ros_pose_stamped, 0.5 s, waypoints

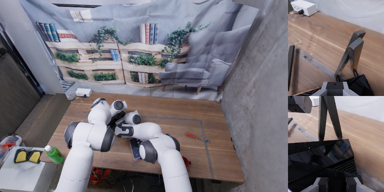R 720 146 42, 53 45 -72, 65 -76 0, 24. L 744 231 113, 48 30 -82, 52 -85 -1, 0. Camera -40 -69 1144, 68 4 -73, 8 -100 1
right_pose: {position: {x: 0.7201, y: 0.1461, z: 0.0422}, orientation: {x: -0.869, y: -0.322, z: -0.352, w: 0.131}}
right_gripper: {position: 0.0237}
left_pose: {position: {x: 0.7444, y: 0.2306, z: 0.1132}, orientation: {x: -0.919, y: -0.258, z: -0.286, w: 0.084}}
left_gripper: {position: 0.0000}

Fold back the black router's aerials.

right_pose: {position: {x: 0.7191, y: 0.1459, z: 0.0362}, orientation: {x: -0.870, y: -0.323, z: -0.350, w: 0.131}}
right_gripper: {position: 0.0251}
left_pose: {position: {x: 0.7858, y: 0.2187, z: 0.1201}, orientation: {x: -0.918, y: -0.253, z: -0.292, w: 0.087}}
